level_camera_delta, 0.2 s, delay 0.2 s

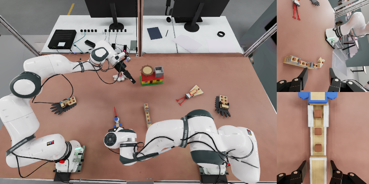R -147 1022 58, 0 100 2, 97 -1 25, 51. L -40 745 451, 65 46 -60, 11 -85 -52, 46. Camera 1046, -1 90 44, 100 1 0

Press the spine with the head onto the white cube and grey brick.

R501501500500500501501 L500500500500500500501
